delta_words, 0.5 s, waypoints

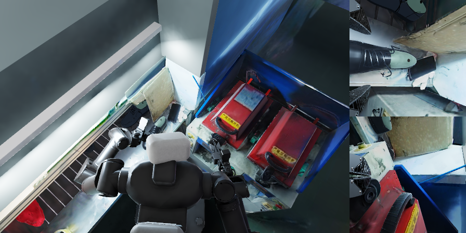R 233 1173 444, -18 34 92, 98 0 19, 0. L -164 1273 554, 31 76 57, 88 0 -48, 92. Camera 1351, 0 89 46, 100 0 0

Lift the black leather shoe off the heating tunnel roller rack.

R right 39 up 53 near 28 tipaway 6 ccw 8 tipright 13 open 66 L right 0 tipaway 0
